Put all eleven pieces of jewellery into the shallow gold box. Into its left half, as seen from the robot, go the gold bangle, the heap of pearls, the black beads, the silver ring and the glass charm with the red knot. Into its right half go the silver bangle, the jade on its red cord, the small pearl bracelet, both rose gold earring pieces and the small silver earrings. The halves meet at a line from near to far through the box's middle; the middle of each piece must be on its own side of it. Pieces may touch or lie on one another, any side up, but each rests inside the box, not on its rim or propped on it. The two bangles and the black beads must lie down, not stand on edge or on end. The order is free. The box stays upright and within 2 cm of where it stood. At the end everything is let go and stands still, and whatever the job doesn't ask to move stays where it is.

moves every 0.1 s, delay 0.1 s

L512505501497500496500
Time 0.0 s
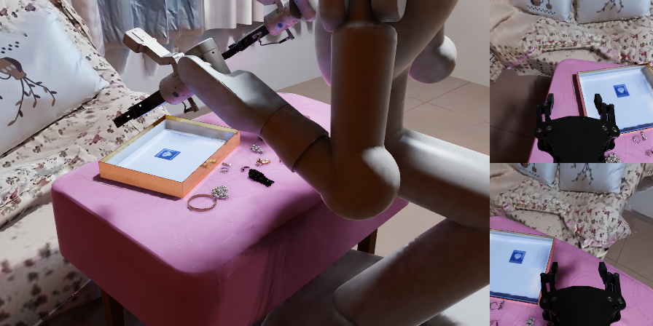C529 R485626634422557524528498596070e608618605 L439626530433557547556498583070e539619454

L523509502493501491500
L539513506492502488500
L546515504489502488500
L556522503486502485500e475489485
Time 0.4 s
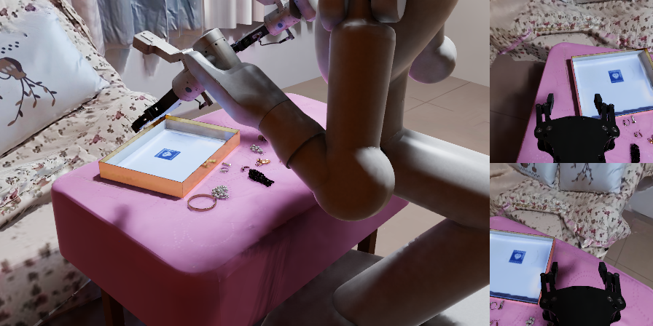C529 R485626634422557524528498596070e608618605 L452632532443571541555497583070e532616450

L562523503484503482500e434460465
L567524504483504480500e379405453
L569529494478503479500e361378472
L563535475473499479500e377376500
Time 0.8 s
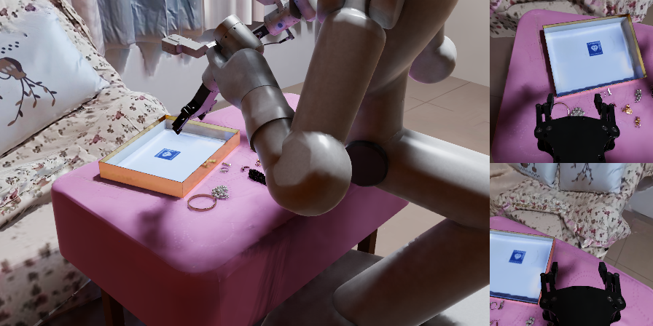C529 R485626634422557524528498596070e608618605 L474636543462583540563492577070e511601444

L558538463471496478500e402390522
L542534457471494481500e428410528
L525525461474494485500e450431530
L504509477485496495500e473459520
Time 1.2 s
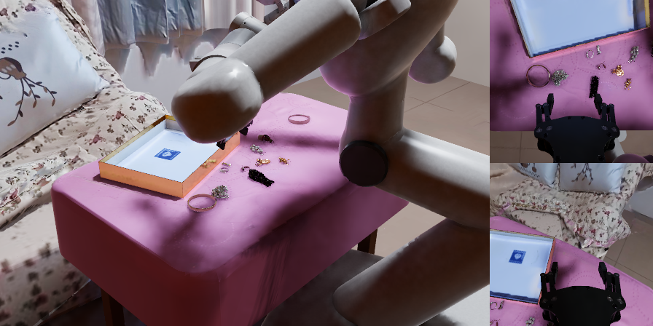C529 R485626634422557524528498596070e608618605 L495648535488598513561496579070e486579448

L491497497497499503500
L497498501
hold
hold
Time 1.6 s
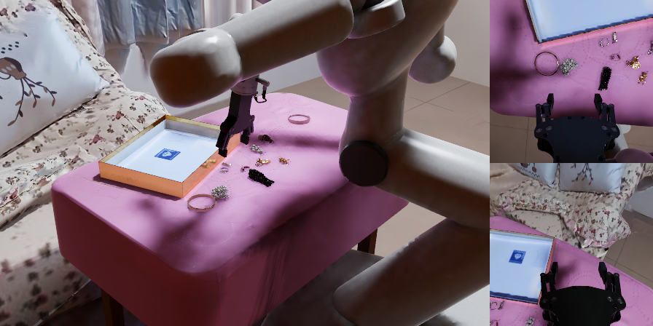C529 R485626634422557524528498596070e608618605 L493647534486598511560500580070e480571455

hold
L509501511498502498494
L517502522497504496494
L525512535496506496488
L529522541495507495488e492512563
L526535533495508494488
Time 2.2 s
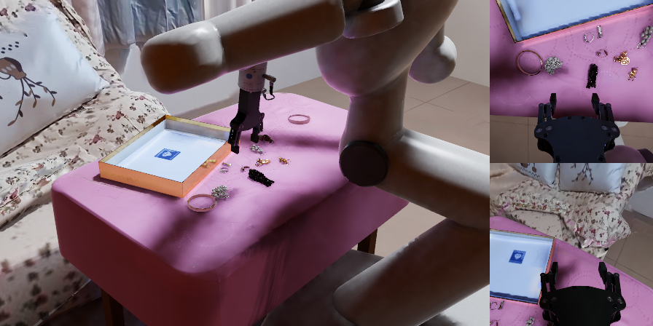C529 R485626634422557524528498596070e608618605 L500651544492599506564501577059e477572467

L520546521495507494488
L512540508496505495488
L507529502497504497488e503506514
L502515500498502499492e500500508
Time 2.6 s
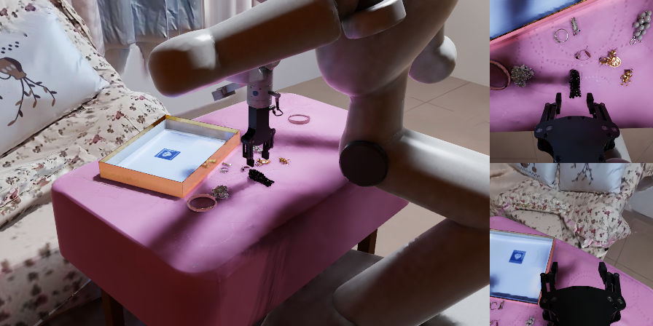C529 R485626634422557524528498596070e608618605 L507667552500600501570500571040e478579481

L500504500
hold
hold
hold
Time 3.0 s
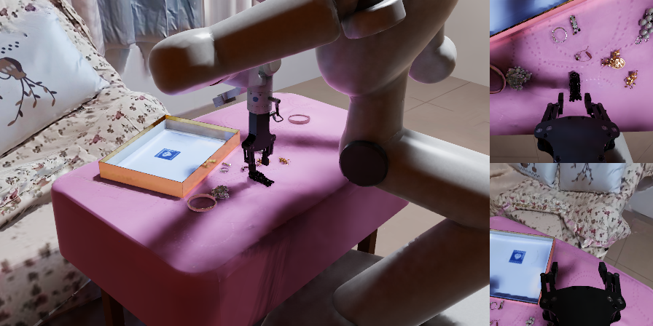C529 R485626634422557524528498596070e608618605 L507668552500600500571500571036e478580483

L500509502
L500519503
L503522500
L503520499
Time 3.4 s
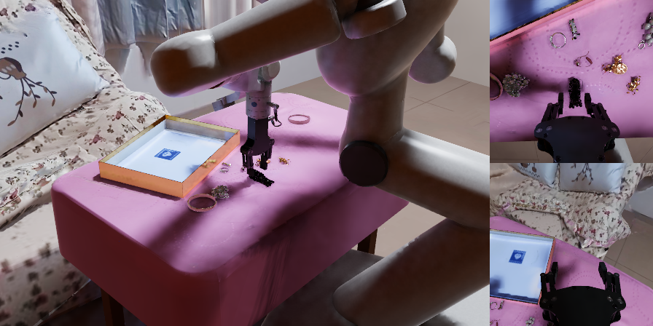C529 R485626634422557524528498596070e608618605 L506673553499600500571500571036e479581484

L503514499
L503508499
L502504500500501499494
L502502500500501499494
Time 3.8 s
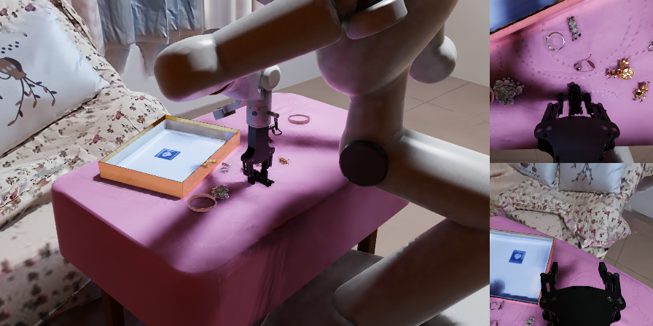C529 R485626634422557524528498596070e608618605 L506677554500600500571500570034e480583484

L501502499500500500488
L501501499500500500488
L502501499500500500488
L502501499500500500488
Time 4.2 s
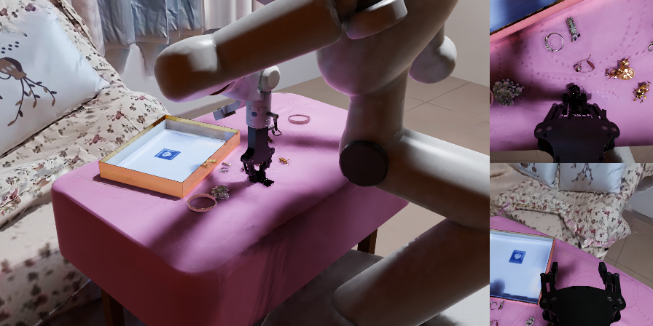C529 R485626634422557524528498596070e608618605 L506678554500600500572500570019e480583484

L502501499500500499490
L501501499500500499491
L501501499500500500492
L501501499500499500495
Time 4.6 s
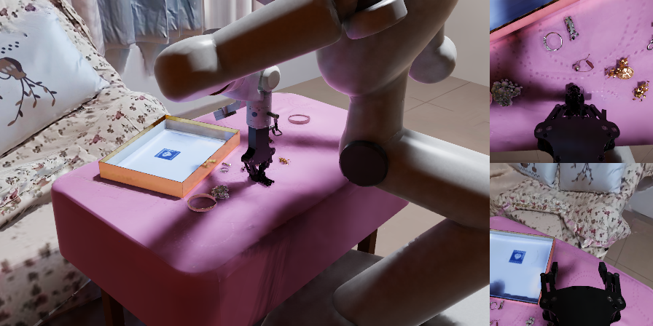C529 R485626634422557524528498596070e608618605 L507678554500600500572500570014e480583484

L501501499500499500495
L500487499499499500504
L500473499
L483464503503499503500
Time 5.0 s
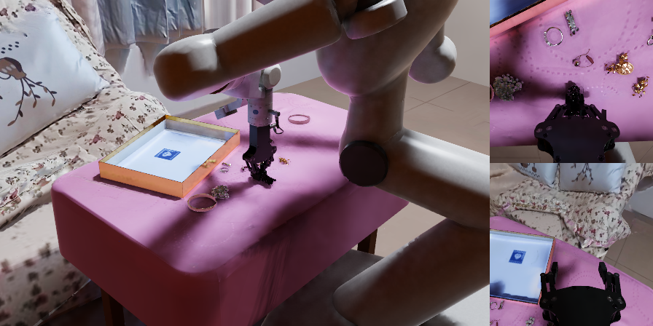C529 R485626634422557524528498596070e608618605 L508673553501600499572500569011e479581483

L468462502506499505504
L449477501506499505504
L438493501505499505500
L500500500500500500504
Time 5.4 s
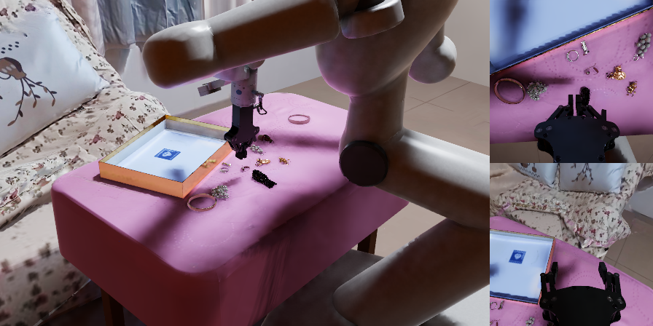C529 R485626634422557524528498596070e608618605 L489664554494600507572499570003e476574478

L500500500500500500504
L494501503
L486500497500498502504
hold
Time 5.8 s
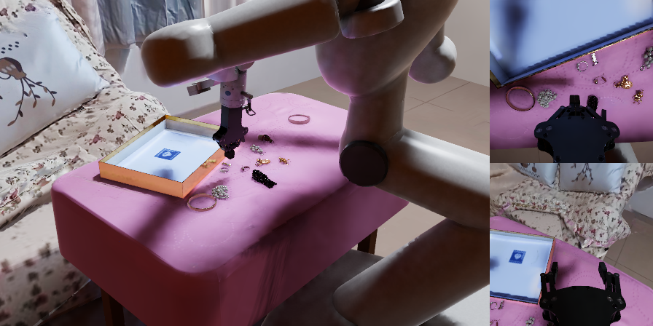C529 R485626634422557524528498596070e608618605 L490664554494600507572500570000e476574476

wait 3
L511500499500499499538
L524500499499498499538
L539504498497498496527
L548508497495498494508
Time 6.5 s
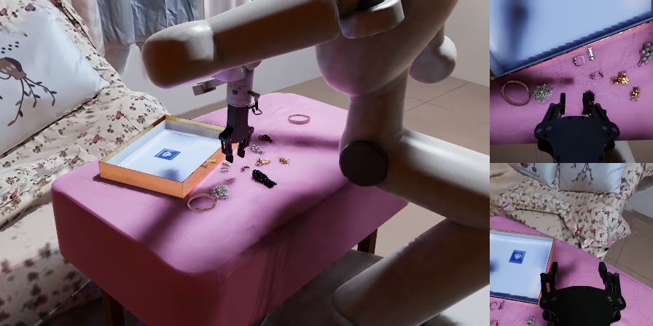C529 R485626634422557524528498596070e608618605 L497663554495600505570500571037e477576478

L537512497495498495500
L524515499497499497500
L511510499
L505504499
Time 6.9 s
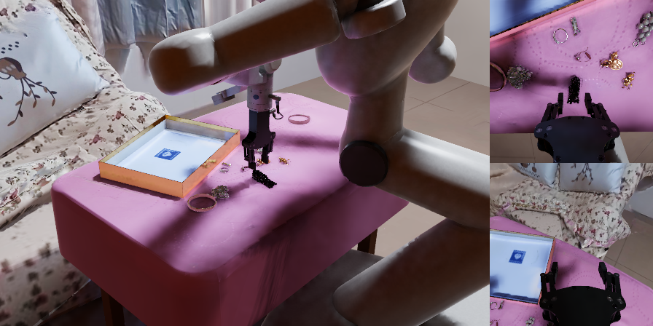C529 R485626634422557524528498596070e608618605 L508668553500600500569500573037e478579482

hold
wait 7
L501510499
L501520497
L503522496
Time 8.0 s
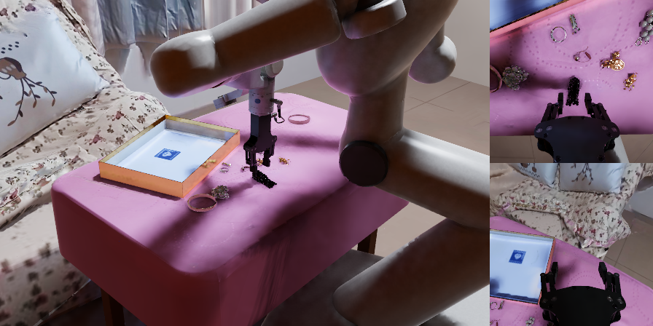C529 R485626634422557524528498596070e608618605 L508671553499600500568500573037e479581483

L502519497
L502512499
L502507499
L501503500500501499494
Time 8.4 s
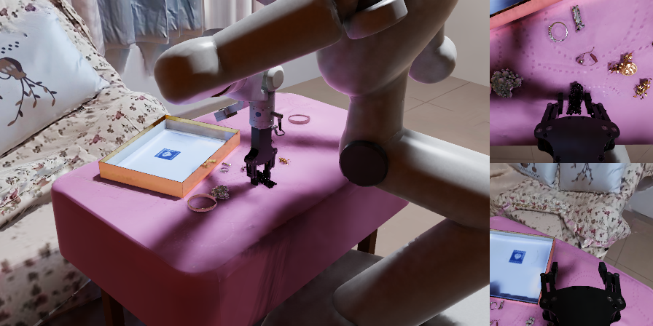C529 R485626634422557524528498596070e608618605 L508677552499600500568500573037e480584483

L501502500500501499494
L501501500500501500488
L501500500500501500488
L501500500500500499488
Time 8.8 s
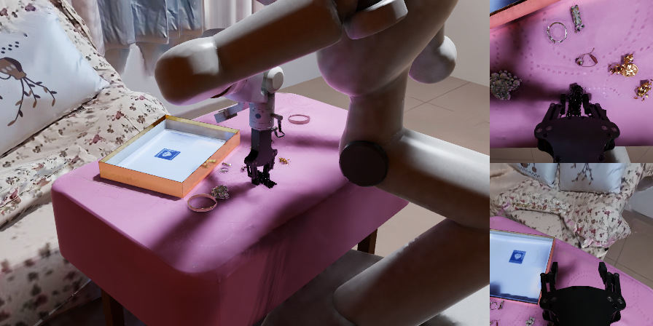C529 R485626634422557524528498596070e608618605 L508678552500600500568500573024e480584483

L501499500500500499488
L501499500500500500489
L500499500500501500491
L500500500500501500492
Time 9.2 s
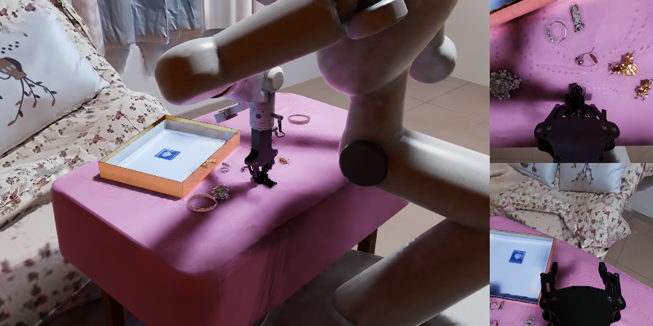C529 R485626634422557524528498596070e608618605 L508678552500600500568500573014e480584483

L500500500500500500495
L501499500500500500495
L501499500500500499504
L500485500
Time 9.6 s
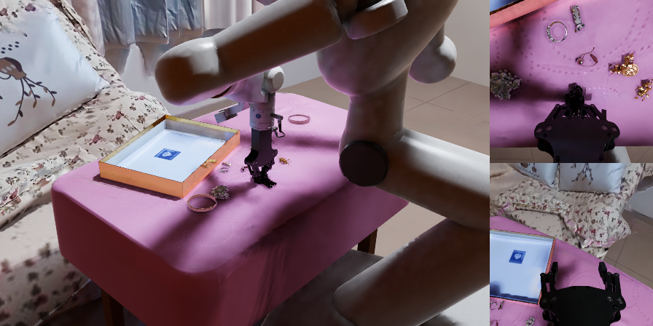C529 R485626634422557524528498596070e608618605 L508678552500600500568500573014e480583483

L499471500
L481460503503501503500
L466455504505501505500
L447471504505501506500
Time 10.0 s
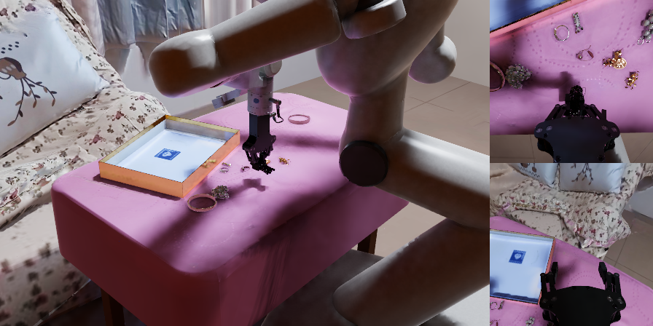C529 R485626634422557524528498596070e608618605 L505666552499600502568500573014e478579480

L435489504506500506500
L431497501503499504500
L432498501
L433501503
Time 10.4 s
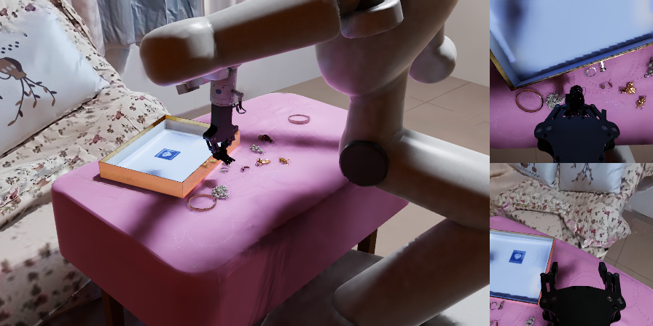C529 R485626634422557524528498596070e608618605 L477662553493599507569499572014e476572475

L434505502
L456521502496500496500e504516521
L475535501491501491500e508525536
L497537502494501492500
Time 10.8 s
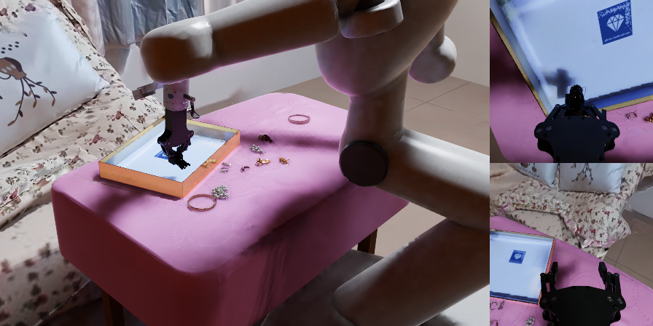C529 R485626634422557524528498596070e608618605 L457670554498600501569500572014e476574480

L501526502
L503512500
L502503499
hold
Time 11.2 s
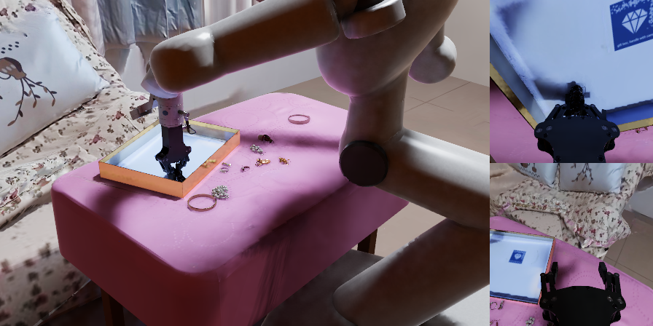C529 R485626634422557524528498596070e608618605 L457677554500600500569500572014e478579486

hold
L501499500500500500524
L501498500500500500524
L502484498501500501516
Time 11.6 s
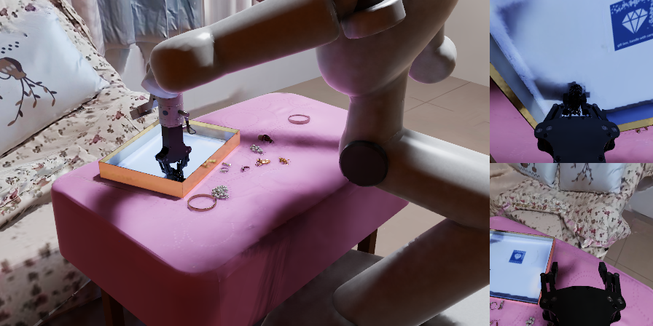C529 R485626634422557524528498596070e608618605 L457677554500600500569500572035e478578483

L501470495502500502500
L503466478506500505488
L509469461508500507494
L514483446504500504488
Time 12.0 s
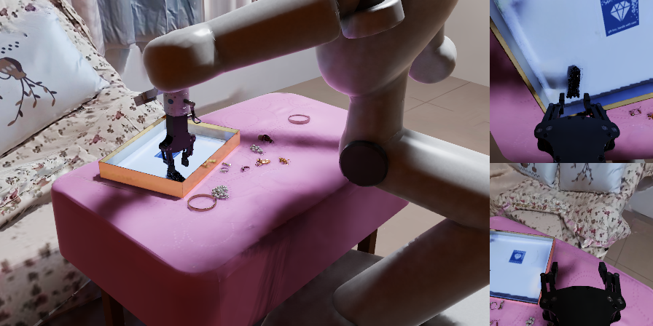C529 R485626634422557524528498596070e608618605 L461665546494600506570500571029e478574470

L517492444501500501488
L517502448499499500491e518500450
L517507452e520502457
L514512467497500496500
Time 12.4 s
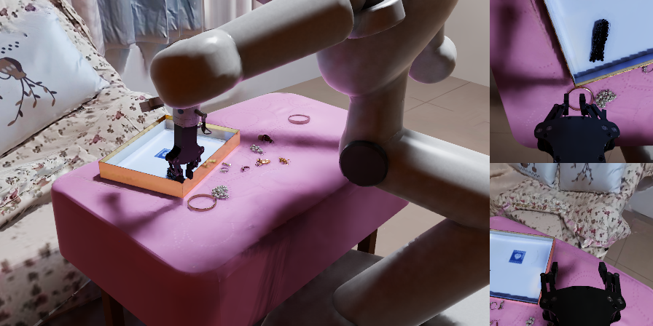C529 R485626634422557524528498596070e608618605 L467665525492599507570501571018e482572451

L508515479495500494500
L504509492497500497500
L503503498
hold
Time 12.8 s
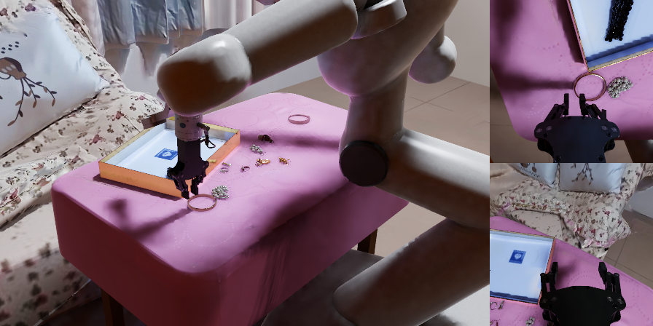C529 R485626634422557524528498596070e608618605 L469668520497600503570501572018e484573447

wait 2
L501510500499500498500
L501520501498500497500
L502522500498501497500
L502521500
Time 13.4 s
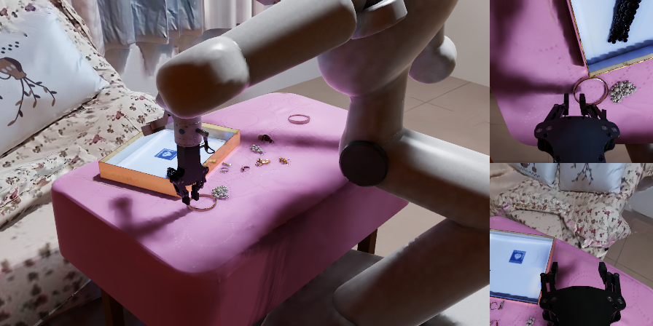C529 R485626634422557524528498596070e608618605 L469673521499600501570500572018e483574449

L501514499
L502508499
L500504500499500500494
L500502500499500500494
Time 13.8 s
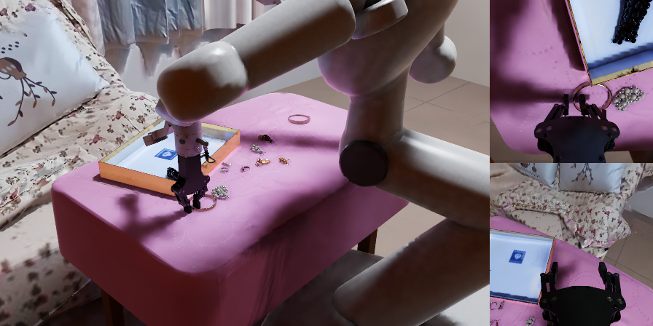C529 R485626634422557524528498596070e608618605 L470678521500600500570500571016e483577451

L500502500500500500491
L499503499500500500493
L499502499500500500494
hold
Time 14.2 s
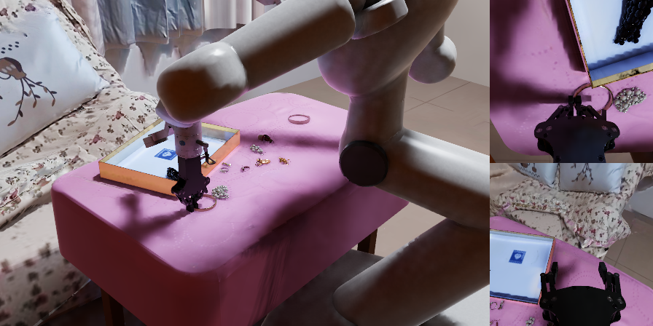C529 R485626634422557524528498596070e608618605 L470679521500600500570500571004e483577452

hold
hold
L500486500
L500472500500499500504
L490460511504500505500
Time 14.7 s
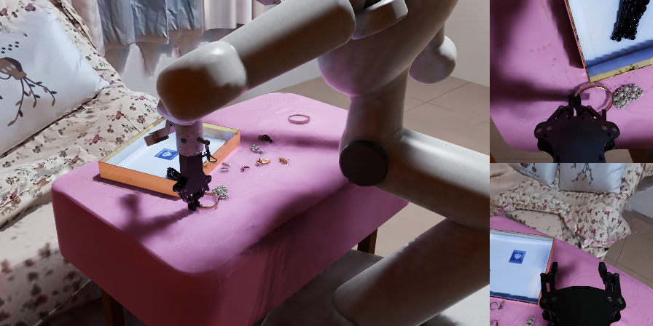C529 R485626634422557524528498596070e608618605 L471674520501600500570499572004e483576451

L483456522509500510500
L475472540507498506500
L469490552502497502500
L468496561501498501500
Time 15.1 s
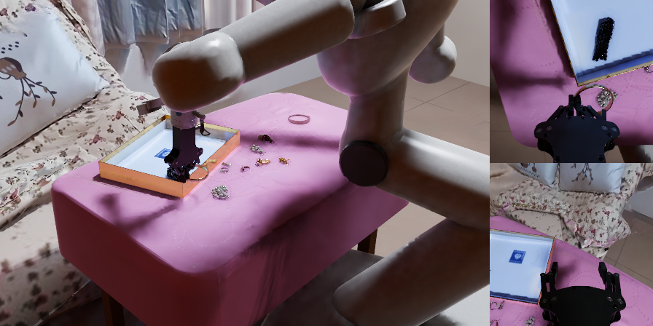C529 R485626634422557524528498596070e608618605 L462664535493600507568500574004e481573457

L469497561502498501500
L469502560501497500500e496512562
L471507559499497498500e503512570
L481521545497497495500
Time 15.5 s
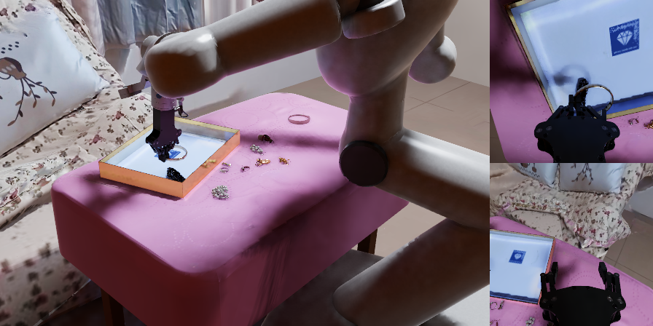C529 R485626634422557524528498596070e608618605 L448666558493600507564499577004e478577482

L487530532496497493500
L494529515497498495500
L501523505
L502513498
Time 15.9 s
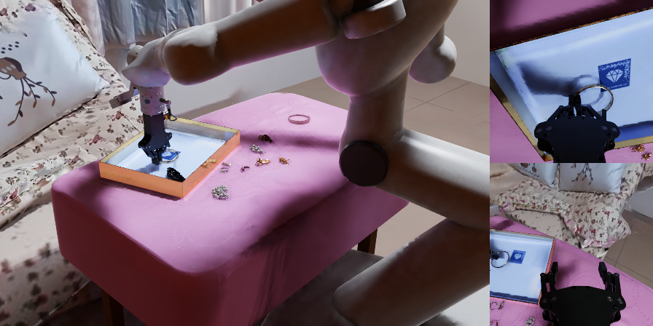C529 R485626634422557524528498596070e608618605 L444676567499600504562498578004e483580502

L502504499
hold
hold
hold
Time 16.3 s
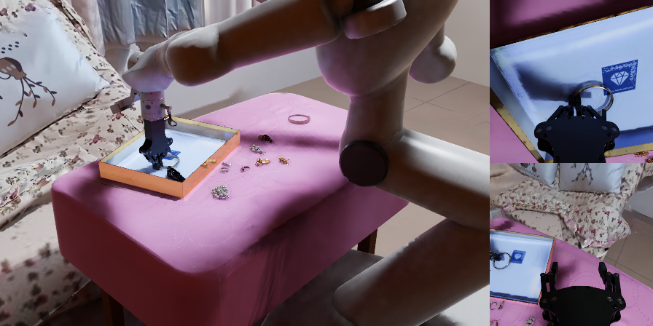C529 R485626634422557524528498596070e608618605 L445678567499600503562498578004e483581503

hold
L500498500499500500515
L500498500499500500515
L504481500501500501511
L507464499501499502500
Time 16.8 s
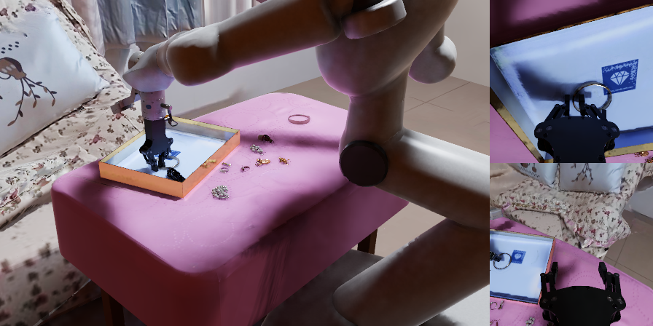C529 R485626634422557524528498596070e608618605 L447675566500600502562499578017e482581499

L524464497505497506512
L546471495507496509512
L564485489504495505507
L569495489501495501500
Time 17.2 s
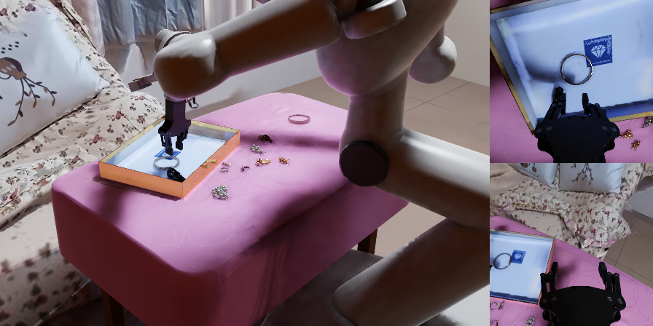C529 R485626634422557524528498596070e608618605 L463663565489599507557500582029e479581485

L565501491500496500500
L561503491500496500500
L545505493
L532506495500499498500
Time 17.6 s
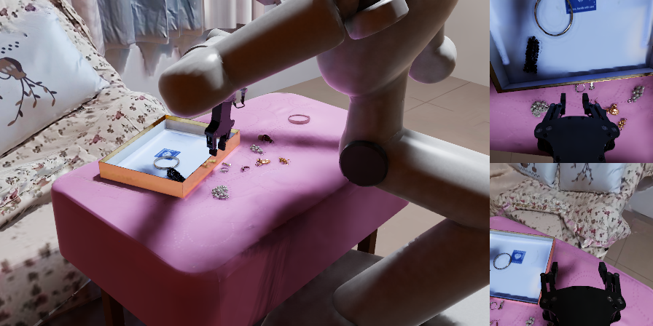C529 R485626634422557524528498596070e608618605 L484663562488599507553500585029e481586480

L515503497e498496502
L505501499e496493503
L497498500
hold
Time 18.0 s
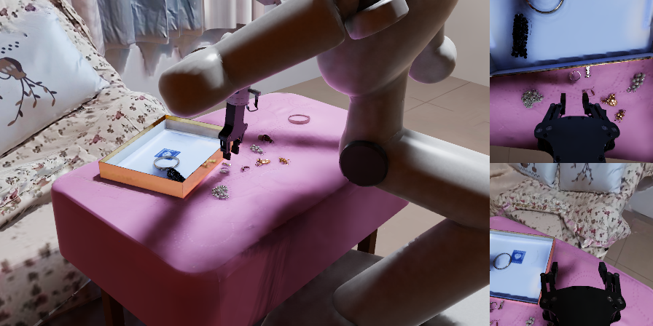C529 R485626634422557524528498596070e608618605 L490665561490599507553500585029e481586480

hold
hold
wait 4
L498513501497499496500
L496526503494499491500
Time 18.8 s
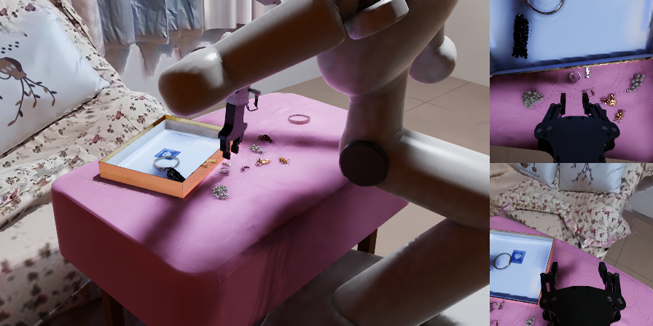C529 R485626634422557524528498596070e608618605 L489666561492600505551500586029e482586481

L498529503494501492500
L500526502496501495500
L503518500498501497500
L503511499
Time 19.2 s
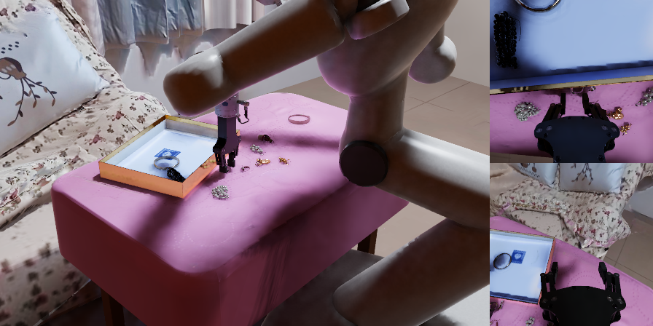C529 R485626634422557524528498596070e608618605 L488676562500600500551500586029e483588486

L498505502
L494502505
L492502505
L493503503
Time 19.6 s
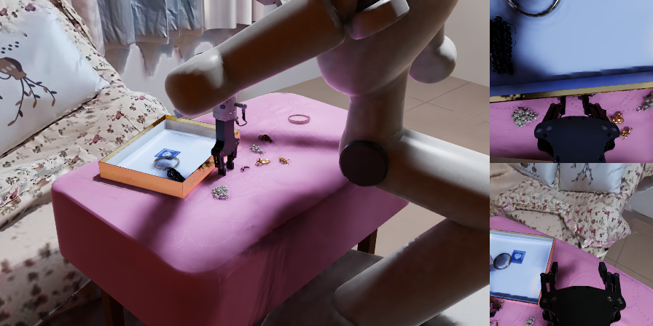C529 R485626634422557524528498596070e608618605 L486677564500600500551500586029e483588488

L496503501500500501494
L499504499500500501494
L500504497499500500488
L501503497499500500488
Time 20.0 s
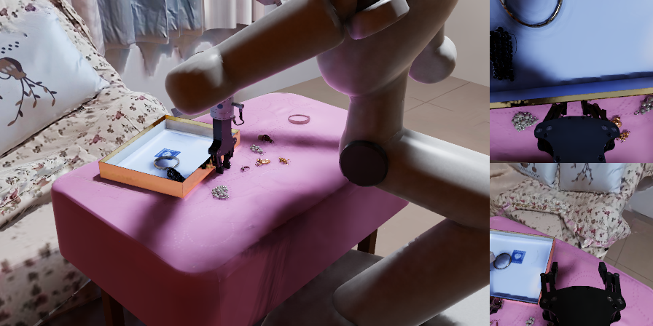C529 R485626634422557524528498596070e608618605 L485677565500600501551499586020e483588488

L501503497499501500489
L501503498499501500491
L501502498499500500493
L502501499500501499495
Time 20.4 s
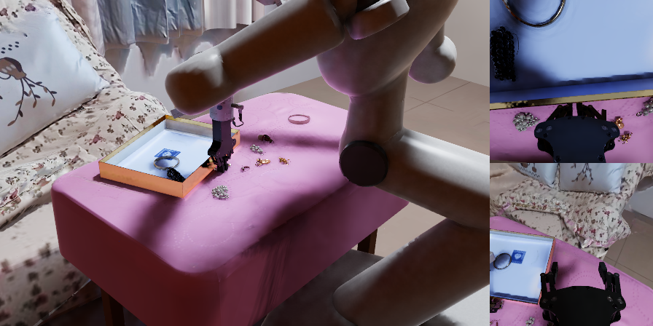C529 R485626634422557524528498596070e608618605 L485678564499600500551500586002e483588488

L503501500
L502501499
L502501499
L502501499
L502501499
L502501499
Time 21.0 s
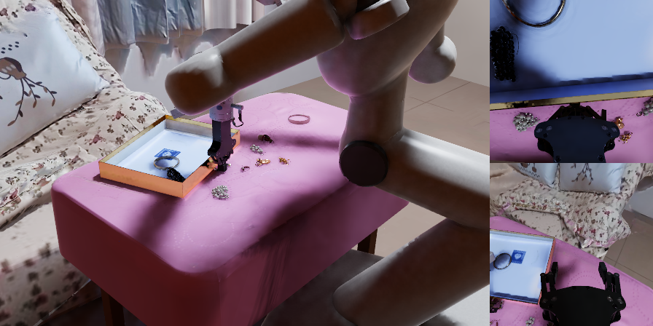C529 R485626634422557524528498596070e608618605 L485678564500600500551500586000e483588488

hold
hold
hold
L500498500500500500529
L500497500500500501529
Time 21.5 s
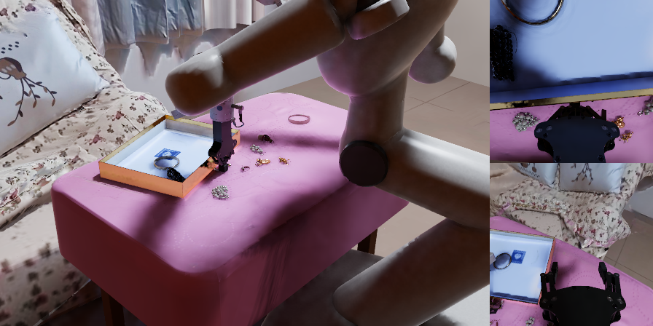C529 R485626634422557524528498596070e608618605 L486678564500600500552499586008e483588487

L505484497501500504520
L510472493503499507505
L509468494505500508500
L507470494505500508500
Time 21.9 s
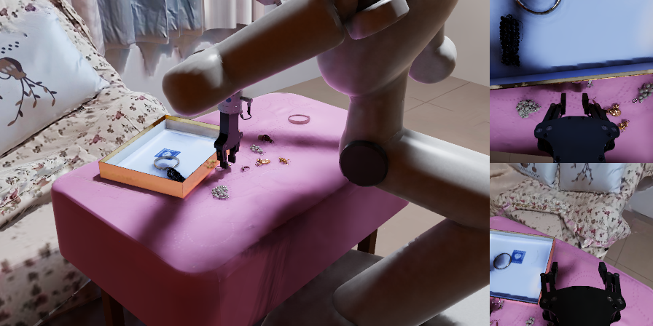C529 R485626634422557524528498596070e608618605 L489669562493600504552500585028e482587484

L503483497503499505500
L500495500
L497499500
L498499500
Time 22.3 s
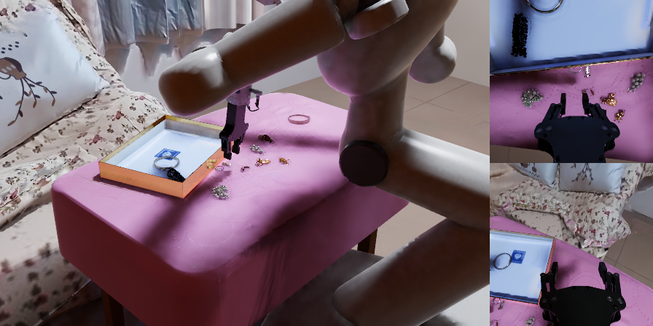C529 R485626634422557524528498596070e608618605 L491665561489599506552500585028e481586481

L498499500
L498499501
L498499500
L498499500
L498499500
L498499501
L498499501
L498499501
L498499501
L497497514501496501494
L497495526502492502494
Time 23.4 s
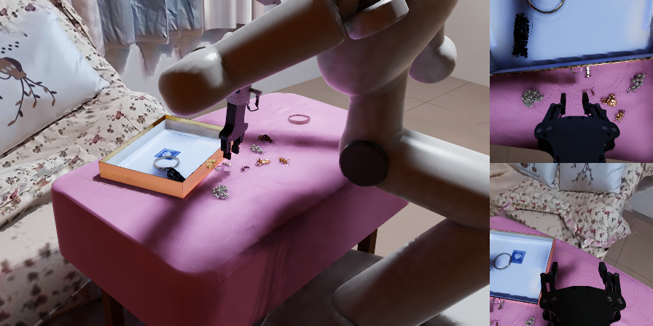C529 R485626634422557524528498596070e608618605 L489665562488599506549501587027e482586483

L501512525498492494492
L502531517492493485495
L501534508494497490500
L502528504
